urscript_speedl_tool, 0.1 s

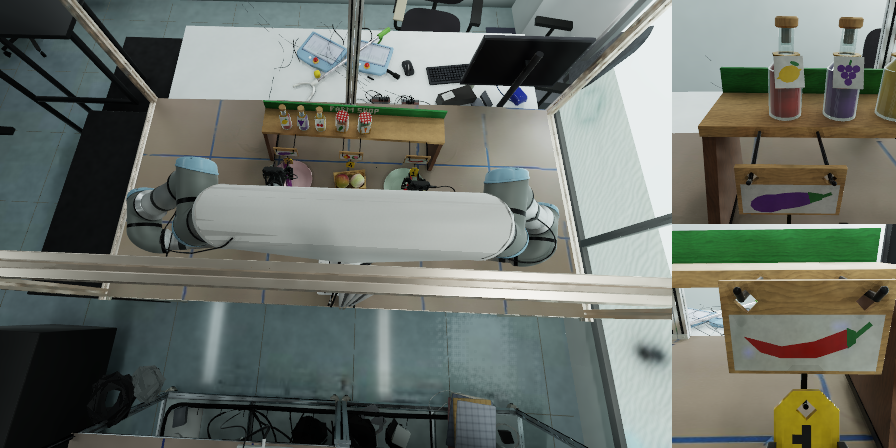R 389 1418 687, 6 36 93, 100 0 -7, 43. L -273 1293 690, 6 39 92, 100 -1 -6, 62. Camera 1540, -1 96 29, 100 1 0

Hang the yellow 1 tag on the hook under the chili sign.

speedl(in_tool([-0.003, 0.000, 0.016, 0.00, 0.00, 0.00]), a=5) # right
rq_move(161) # right
speedl(in_tool([0.000, 0.000, 0.000, 0.00, 0.00, 0.00]), a=5) # left
rq_move(75) # left
